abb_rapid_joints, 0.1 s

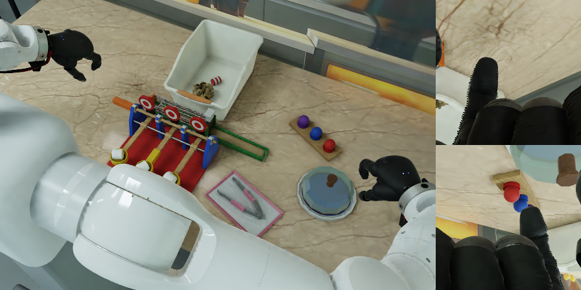R joints -68 -17 46 -56 -45 -52 -30, 430 -482 134, -1 50 -86, -98 -18 -9, 36, tips -30 -120 196, -23 -167 191, -18 -125 116, -7 -126 104, 11 -118 94. L joints 67 -9 -39 -114 31 6 -9, 429 276 157, -1 -30 -95, 100 -5 0, 34, tips -15 133 208, -11 169 193, -20 130 109, -8 128 98, 9 125 91. Camera -151 -400 964, 52 26 -81, 44 -90 0
T_ROB_R: MoveAbsJ [-68.4,-17.1,46.0,-55.7,-44.6,-52.2,-29.8], vmax, fine, tool0;
T_ROB_R: g_MoveTo 36.1;
T_ROB_R: Set_thumb [-30.5,-120.0,196.3];
T_ROB_R: Set_index [-22.7,-167.2,190.8];
T_ROB_R: Set_middle [-18.0,-125.3,116.2];
T_ROB_R: Set_ring [-6.6,-126.5,104.3];
T_ROB_R: Set_little [11.1,-117.7,93.6];
T_ROB_L: MoveAbsJ [66.6,-9.2,-38.9,-114.2,31.1,6.4,-8.7], vmax, fine, tool0;
T_ROB_L: g_MoveTo 34.1;
T_ROB_L: Set_thumb [-14.8,132.9,207.6];
T_ROB_L: Set_index [-11.2,168.7,192.5];
T_ROB_L: Set_middle [-19.9,129.6,108.7];
T_ROB_L: Set_ring [-7.7,128.1,98.2];
T_ROB_L: Set_little [8.5,125.2,91.3];

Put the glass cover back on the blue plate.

T_ROB_R: MoveAbsJ [-68.2,-17.0,45.6,-55.8,-44.4,-52.0,-29.8], vmax, fine, tool0;
T_ROB_R: g_MoveTo 40.2;
T_ROB_R: Set_thumb [-29.7,-120.7,196.1];
T_ROB_R: Set_index [-22.2,-166.4,190.5];
T_ROB_R: Set_ring [-6.7,-126.6,104.3];
T_ROB_L: g_MoveTo 36.4;
T_ROB_L: Set_thumb [-14.7,133.0,207.5];
T_ROB_L: Set_index [-10.6,168.0,192.2];
